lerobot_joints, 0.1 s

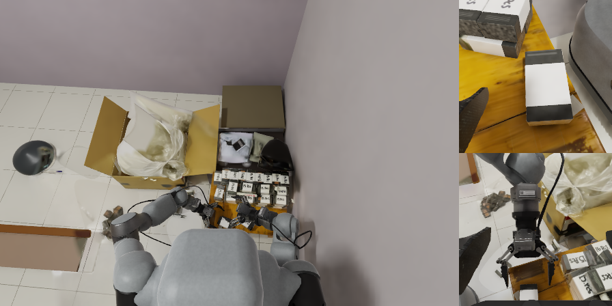R joints -87 91 37 123 -27 -14 -77, 303 -5 347, 36 77 -52, 91 -41 2, 99. L joints 30 -62 49 -51 -12 -29 53, 292 33 64, -27 -72 -65, -94 35 0, 100. Camera 47 -34 1469, 43 2 -90, 1 -100 -1
{"right_j1.pos": -87.3, "right_j2.pos": 90.6, "right_j3.pos": 37.3, "right_j4.pos": 122.6, "right_j5.pos": -27.0, "right_j6.pos": -13.7, "right_j7.pos": -77.4, "right_grip.pos": 99, "left_j1.pos": 30.1, "left_j2.pos": -61.8, "left_j3.pos": 48.6, "left_j4.pos": -50.5, "left_j5.pos": -12.1, "left_j6.pos": -28.6, "left_j7.pos": 52.9, "left_grip.pos": 100}

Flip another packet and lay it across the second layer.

{"right_j1.pos": -87.6, "right_j2.pos": 90.9, "right_j3.pos": 37.7, "right_j4.pos": 123.4, "right_j5.pos": -26.5, "right_j6.pos": -14.8, "right_j7.pos": -77.3, "right_grip.pos": 100, "left_j1.pos": 30.1, "left_j2.pos": -61.8, "left_j3.pos": 48.6, "left_j4.pos": -50.5, "left_j5.pos": -12.1, "left_j6.pos": -28.6, "left_j7.pos": 52.9, "left_grip.pos": 100}
